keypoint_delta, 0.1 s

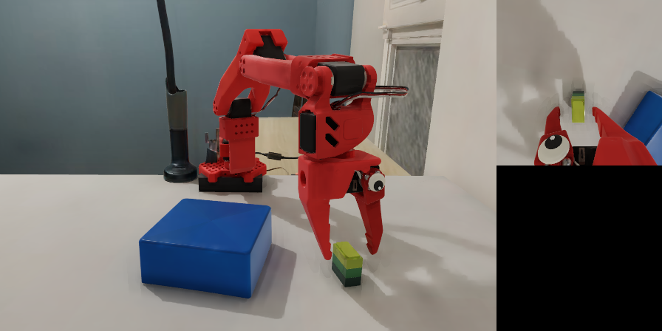R 92 180 324, 3 100 -6, -98 1 -18, 36. Camera 215, 0 30 96, 100 1 0

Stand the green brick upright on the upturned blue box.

R501511499463500498533499511
